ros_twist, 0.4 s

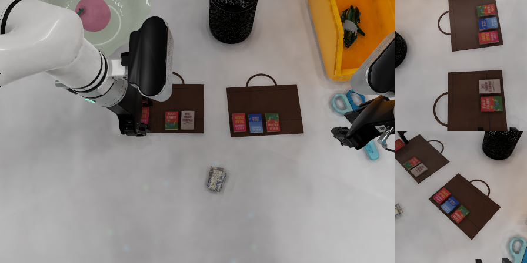R 382 -230 84, 28 27 -92, 73 -69 2, 29. L 429 73 36, 12 -25 -96, -99 6 -14, 31. Camera 99 0 785, 37 -1 -93, -3 -100 0

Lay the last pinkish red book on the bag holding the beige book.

right_twist: {linear: {x: 0.000, y: 0.000, z: 0.000}, angular: {x: 0.00, y: 0.00, z: 0.00}}
right_gripper: {position: 0.028}
left_twist: {linear: {x: 0.007, y: 0.011, z: -0.021}, angular: {x: 0.03, y: -0.02, z: 0.04}}
left_gripper: {position: 0.024}
